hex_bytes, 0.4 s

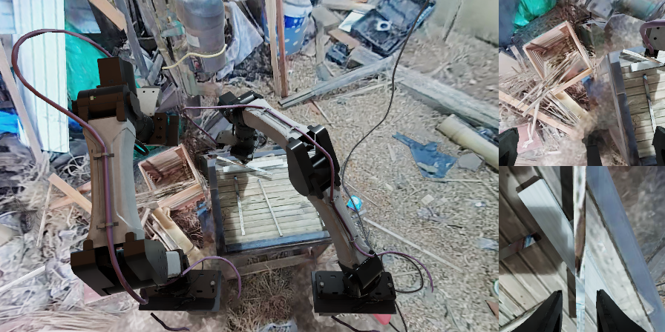R -18 799 531, -1 100 1, 31 0 95, 22. L -227 554 434, 1 89 46, 100 0 -2, 90. Camera 869, -1 85 53, 100 1 0

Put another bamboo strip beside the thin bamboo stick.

7DD8028DC8047FB802BFC800800800800800800000
